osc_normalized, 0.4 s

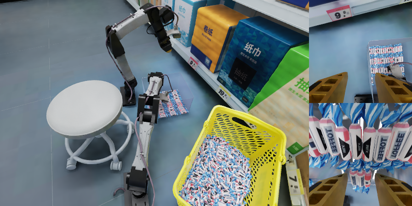R 134 188 17, -17 7 -98, 5 -100 -8, 42. L 270 366 312, 44 -3 -90, -3 -100 2, 42. Camera 38 -500 821, 11 65 -75, 99 -17 0

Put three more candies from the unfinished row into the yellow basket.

[0.000, 0.000, -0.002, -0.009, 0.003, -0.003, 0.35, 0.000, 0.000, 0.000, 0.000, 0.000, 0.000, 0.10]
